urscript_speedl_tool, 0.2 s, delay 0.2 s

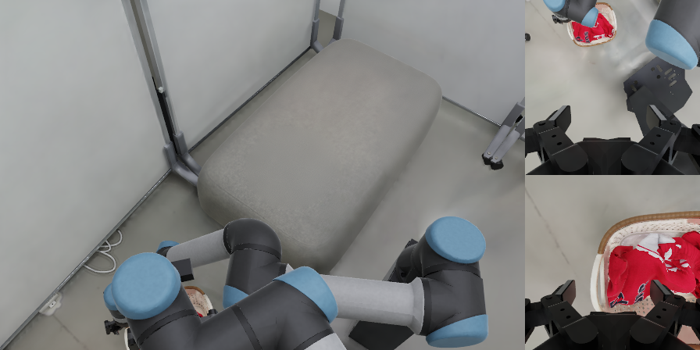R -423 1449 353, -11 99 -5, 91 12 41, 85. L -137 774 163, -1 100 -1, 97 1 22, 85. Camera 1677, 0 84 54, 100 0 0

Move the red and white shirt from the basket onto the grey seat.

speedl(in_tool([-0.002, 0.000, 0.000, 0.00, 0.00, 0.00]), a=5) # right
rq_move(0) # right
speedl(in_tool([0.000, 0.000, 0.000, 0.00, 0.00, 0.00]), a=5) # left
rq_move(0) # left
